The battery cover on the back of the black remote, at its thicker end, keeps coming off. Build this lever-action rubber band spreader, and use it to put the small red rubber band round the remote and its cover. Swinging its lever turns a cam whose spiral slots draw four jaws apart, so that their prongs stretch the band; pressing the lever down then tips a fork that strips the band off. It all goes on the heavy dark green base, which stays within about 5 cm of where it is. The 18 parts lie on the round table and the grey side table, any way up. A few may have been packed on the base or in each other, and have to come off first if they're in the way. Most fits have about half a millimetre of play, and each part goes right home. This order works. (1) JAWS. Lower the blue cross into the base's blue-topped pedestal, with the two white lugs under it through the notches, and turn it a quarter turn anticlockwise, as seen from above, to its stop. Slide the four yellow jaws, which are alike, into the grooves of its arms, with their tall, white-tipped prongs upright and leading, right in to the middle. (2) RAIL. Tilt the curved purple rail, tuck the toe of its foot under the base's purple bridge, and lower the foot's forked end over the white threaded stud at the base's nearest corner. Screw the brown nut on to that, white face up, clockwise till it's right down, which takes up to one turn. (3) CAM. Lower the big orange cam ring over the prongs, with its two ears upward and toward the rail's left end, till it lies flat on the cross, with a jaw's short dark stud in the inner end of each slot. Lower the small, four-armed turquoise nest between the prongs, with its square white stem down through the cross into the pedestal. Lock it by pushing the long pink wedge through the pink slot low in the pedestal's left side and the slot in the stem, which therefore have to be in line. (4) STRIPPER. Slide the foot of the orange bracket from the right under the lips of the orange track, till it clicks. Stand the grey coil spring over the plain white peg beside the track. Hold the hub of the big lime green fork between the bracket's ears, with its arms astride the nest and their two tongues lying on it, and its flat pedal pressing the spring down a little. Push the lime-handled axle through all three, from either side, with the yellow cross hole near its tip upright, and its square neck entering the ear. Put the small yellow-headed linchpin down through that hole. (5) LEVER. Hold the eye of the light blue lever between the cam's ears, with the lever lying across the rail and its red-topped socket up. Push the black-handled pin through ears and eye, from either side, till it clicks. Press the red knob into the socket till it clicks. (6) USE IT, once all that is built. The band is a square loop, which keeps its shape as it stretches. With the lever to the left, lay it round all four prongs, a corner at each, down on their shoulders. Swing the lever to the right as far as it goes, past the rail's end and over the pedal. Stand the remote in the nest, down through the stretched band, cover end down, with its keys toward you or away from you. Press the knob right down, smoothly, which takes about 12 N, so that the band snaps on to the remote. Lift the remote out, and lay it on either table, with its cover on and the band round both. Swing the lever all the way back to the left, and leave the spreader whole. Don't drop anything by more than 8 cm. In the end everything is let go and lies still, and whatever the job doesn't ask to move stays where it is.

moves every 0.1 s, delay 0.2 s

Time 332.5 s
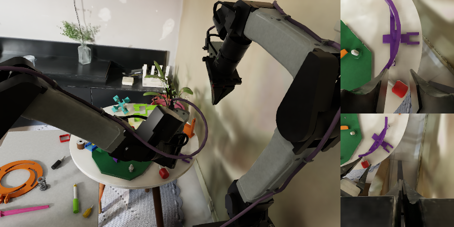C533 R542583398492591541598499520001 L516626385542553574586502449034

L499492505
L498495503
L498497502
L499497502
L499497501
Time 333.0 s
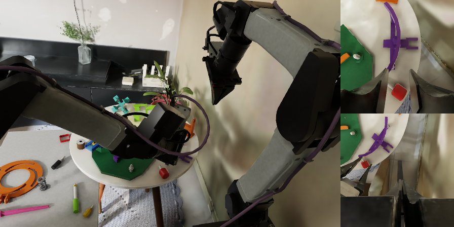C533 R542583398492591541598499520001 L517623386542551575587502450034

L500497500
L500497500
L500497500
L500497500
L500497500
L500497500
L501497500
L500497500
L503502506
L506506513
L509510519
L510519523
L508530522498501503500
L508532520498502503500
L506526512498503503500
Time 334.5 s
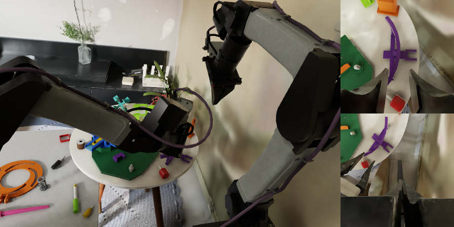C533 R542583398492591541598499520001 L519620391542548577588499452034

L507523511499503502500
L507521511499503502500
L508522513499503502500
L505522510499503503500
L503522508499503503500
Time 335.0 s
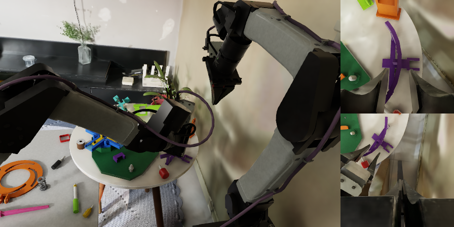C533 R542583398492591541598499520001 L522625397541548577588499453034

L503521507499503504500
L504522508499504503500
L504523509499503503500
L503525508498503504500
L503523507498503504500
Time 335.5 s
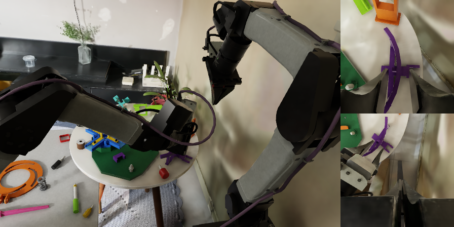C533 R542583398492591541598499520001 L524626400541547578589499454034

L502521504498504504500
L499521501498504504500
L498521500498503504500
L498521500498503504500
L498521500498503504500
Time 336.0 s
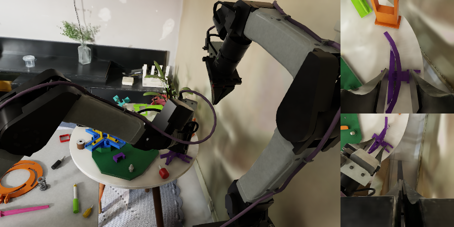C533 R542583398492591541598499520001 L525627402541547578589499454034

L499520500498503504500
L499514500499502502500
L500505500
L501498500
L501497500
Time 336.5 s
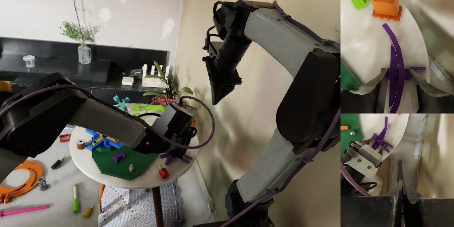C533 R542583398492591541598499520001 L524633402541551576587501452034

L501497500
L501497500
L501497500
L501498500
L500498500
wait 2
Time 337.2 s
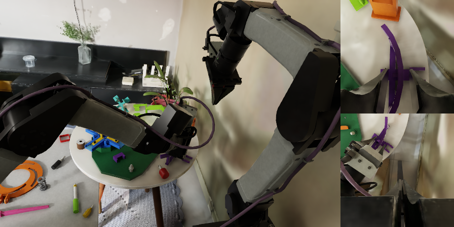C533 R542583398492591541598499520001 L525633402542550576587501451034

hold
L499500499500500500466
L499500499500500500466
L500499499500500500482
L500499499500500500486
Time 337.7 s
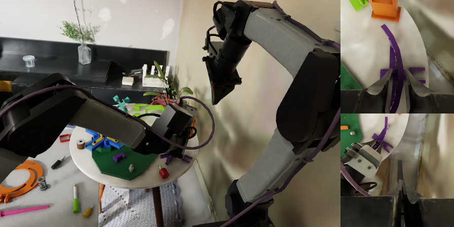C533 R542583398492591541598499520001 L525633402542550576587501451017

L500499499499500500486
L500499499499500500486
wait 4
L498484499
L496469498499501499490
L480458491495504494490
L466448485492508489490
L457453484491509485490
L460462486491509484490
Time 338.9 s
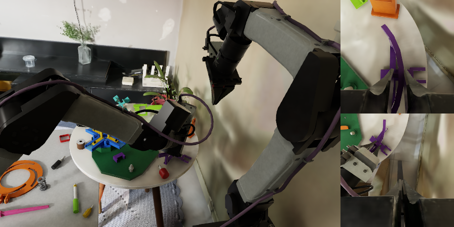C533 R542583398492591541598499520001 L523631400543552573586500449015

L471477486492510485490
L477488482492512484490
L477488480493513483490
L479483484495512482490
L480477487497512481490
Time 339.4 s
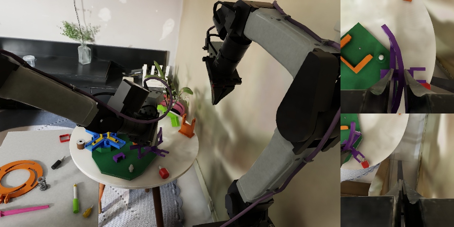C533 R542583398492591541598499520001 L501622394556557560581480444015

L484474489499512481490
L485477488499511482490
L489478490500510484490
L494482492501509486490
L497484493502508488490
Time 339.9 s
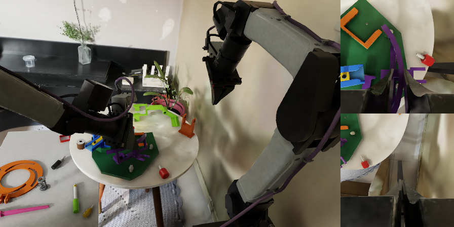C533 R542583398492591541598499520001 L489623389568555549572464441015

L499487495503507490490
L500487496503506491490
L500486498504505492490
L499486499504504492490
L498487500504504492490
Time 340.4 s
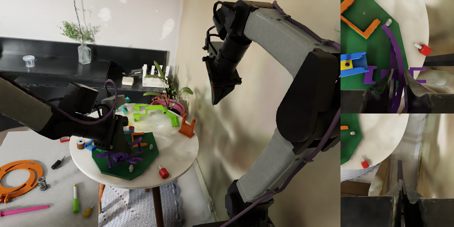C533 R542583398492591541598499520001 L484623386575551542565455439015

L498487500504504493490
L500485501504503494490
L503485501504503494490
L504485502504502495490
L504485502505502495490
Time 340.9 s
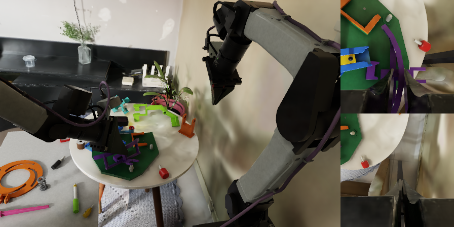C533 R542583398492591541598499520001 L482624385578548540562452438015

L503486503504502496490
L503486502504502496490
L502488503504501497490
L502491502503501497490
L501496501
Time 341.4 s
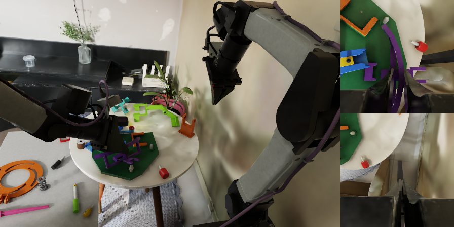C533 R542583398492591541598499520001 L482622385580546539559451436015

hold
hold
L500502499
L500502500
L500502500
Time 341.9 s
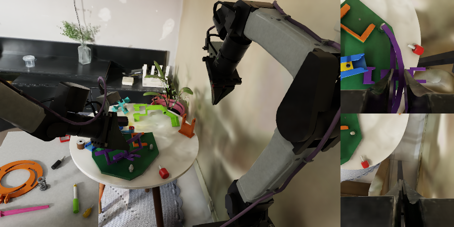C533 R542583398492591541598499520001 L483620385581542540557451434015

L500502500
L500502500
L500502500
L500502500
L500502500
L500506500
L500510500
L500511500
L500514501
L500517501
L499520501
L499521500
L499516501
L499512501
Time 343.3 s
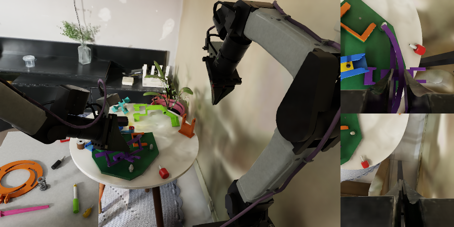C533 R542583398492591541598499520001 L483622385582542540557451434015

L499509501
L499510501
L499510500
L499511500
L499510499
